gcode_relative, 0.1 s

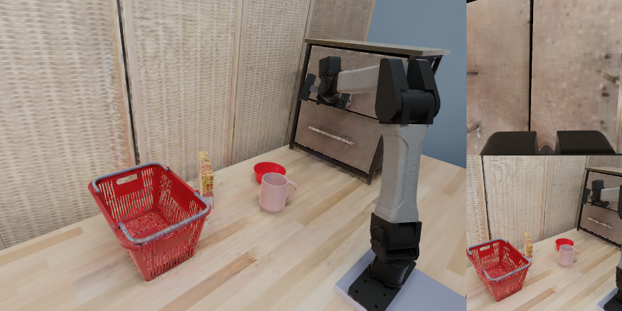R 361 -392 283, 27 -90 -36, 3 -36 93, 0. Camera -70 536 513, 67 -60 -45, -65 -76 6

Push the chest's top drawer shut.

G91 G1 X-0.2 Y-4.8 Z0.2 A0.0 B0.0 C-0.2 S0.0
